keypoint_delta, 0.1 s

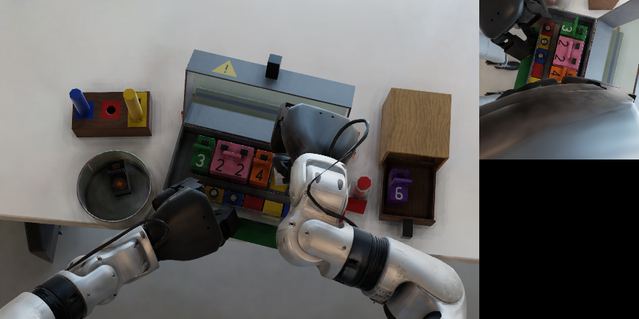R 51 884 282, -47 88 2, 1 -2 100, 3, tips -28 79 130, -25 86 122, -56 38 53. L -52 998 234, 11 94 33, 99 -14 7, 0, tips 27 81 123, 26 87 120, 58 42 50. Camera 1020, 0 95 30, 100 0 0

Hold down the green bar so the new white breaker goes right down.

R500509488501500530505498521i500500500 L500500500505499501496500500i500501500m500500500
